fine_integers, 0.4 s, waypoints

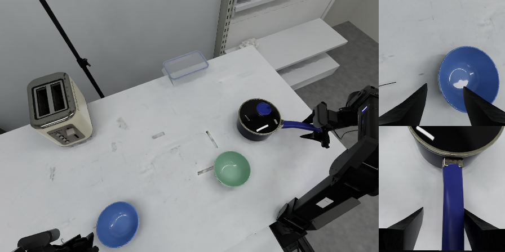R 237 -525 80, 34 35 -87, 76 -65 4, 54. L 236 273 129, 46 -34 -82, -25 -94 25, 43. Camera 118 16 763, 42 -21 -88, -45 -90 0
23653,-52474,7959,-26101,-12132,-7071,5382,23622,27265,12897,27238,-2530,7310,4347

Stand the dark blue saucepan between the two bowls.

21614,-49280,8233,-26433,-8667,-9111,5422,23627,27272,12909,27245,-2519,7305,4374
